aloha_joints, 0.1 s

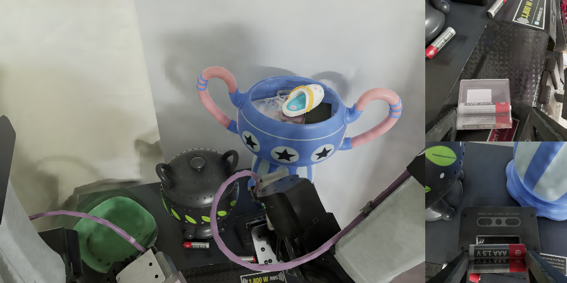R joints 32 98 20 29 12 13, 294 -60 62, 66 16 -73, 24 -97 0, 44. L joints 11 110 14 21 48 68, 214 114 22, 31 -69 -65, -90 -43 2, 58. Camera -38 38 652, 67 -2 -74, -7 -100 -3
[0.188, 1.922, 0.246, 0.373, 0.833, 1.189, 0.64, 0.551, 1.712, 0.351, 0.507, 0.213, 0.231, 0.49]

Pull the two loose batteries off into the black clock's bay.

[0.199, 1.864, 0.251, 0.265, 0.836, 1.218, 0.64, 0.551, 1.712, 0.352, 0.507, 0.213, 0.229, 0.37]
